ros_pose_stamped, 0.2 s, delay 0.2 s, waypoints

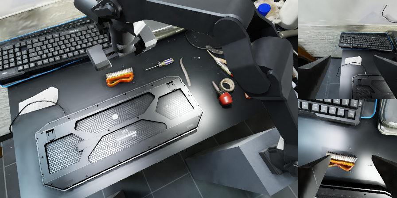R 449 -28 69, 25 4 -97, 11 -99 -1, 86. L 353 315 296, 77 1 -64, 2 -100 2, 86. Camera 125 30 493, 36 -16 -92, -40 -91 1
right_pose: {position: {x: 0.4493, y: -0.0278, z: 0.0689}, orientation: {x: -0.990, y: -0.053, z: -0.128, w: 0.013}}
right_gripper: {position: 0.0860}
left_pose: {position: {x: 0.3527, y: 0.3148, z: 0.2957}, orientation: {x: 0.905, y: 0.013, z: 0.425, w: 0.003}}
left_gripper: {position: 0.0860}

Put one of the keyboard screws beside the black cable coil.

right_pose: {position: {x: 0.4511, y: -0.0276, z: 0.0657}, orientation: {x: -0.990, y: -0.052, z: -0.130, w: 0.014}}
right_gripper: {position: 0.0467}
left_pose: {position: {x: 0.3528, y: 0.3148, z: 0.2959}, orientation: {x: 0.905, y: 0.013, z: 0.425, w: 0.003}}
